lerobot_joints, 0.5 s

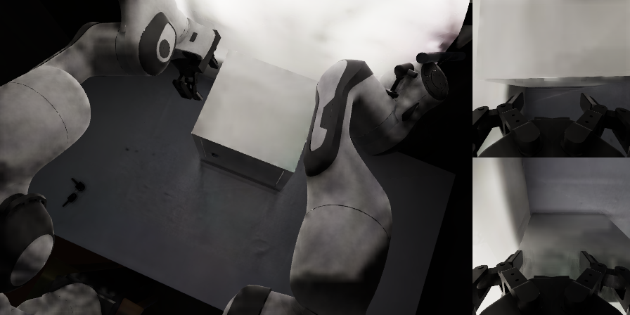R joints 19 33 -20 -89 38 115 27, 686 -133 201, -2 39 -92, -100 -4 0, 85. L joints 0 24 -2 -101 -24 124 57, 653 161 209, 1 -35 -94, -100 -1 -1, 85. Camera 305 -75 1084, 22 10 -97, 41 -91 0
{"right_j1.pos": 18.8, "right_j2.pos": 33.2, "right_j3.pos": -19.5, "right_j4.pos": -89.4, "right_j5.pos": 37.6, "right_j6.pos": 115.1, "right_j7.pos": 26.6, "right_grip.pos": 100, "left_j1.pos": 0.4, "left_j2.pos": 23.7, "left_j3.pos": -2.2, "left_j4.pos": -101.3, "left_j5.pos": -24.2, "left_j6.pos": 123.7, "left_j7.pos": 56.8, "left_grip.pos": 100}

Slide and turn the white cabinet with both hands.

{"right_j1.pos": 18.8, "right_j2.pos": 33.2, "right_j3.pos": -19.5, "right_j4.pos": -89.4, "right_j5.pos": 37.6, "right_j6.pos": 115.1, "right_j7.pos": 26.6, "right_grip.pos": 100, "left_j1.pos": -0.2, "left_j2.pos": 26.4, "left_j3.pos": -2.3, "left_j4.pos": -98.5, "left_j5.pos": -24.5, "left_j6.pos": 123.8, "left_j7.pos": 54.7, "left_grip.pos": 100}
